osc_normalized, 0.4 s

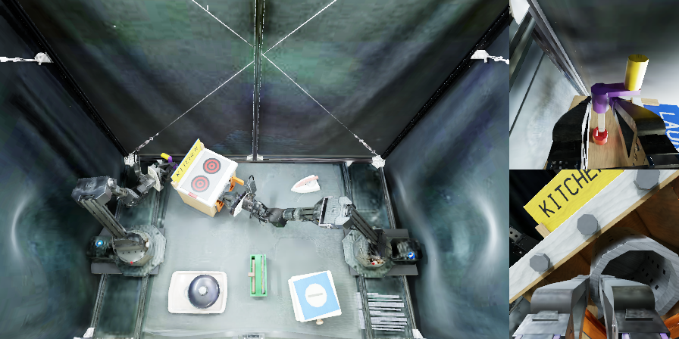R 208 144 114, 43 90 -3, 70 -36 -61, 8. L 352 359 89, 78 -58 -21, 18 -12 98, 21. Camera -219 12 1231, 44 -1 -90, 1 -100 1

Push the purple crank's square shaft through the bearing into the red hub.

[0.028, 0.050, -0.021, 0.014, 0.004, 0.001, 1.00, 0.006, 0.004, 0.006, 0.000, 0.000, 0.000, 1.00]
